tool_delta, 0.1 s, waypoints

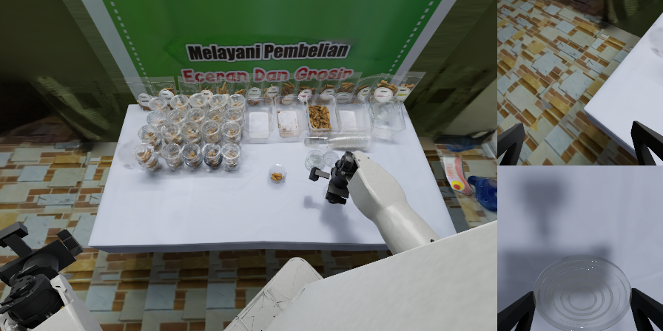R 308 838 359, 1 100 1, 35 -1 94, 77. L -490 604 117, -59 61 54, 74 14 65, 89. Base. Head -43 60. Camera 912, -1 87 49, 100 1 0

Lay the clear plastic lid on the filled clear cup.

R514498496502502500495 L500500500500500500499 B500500500 E500500
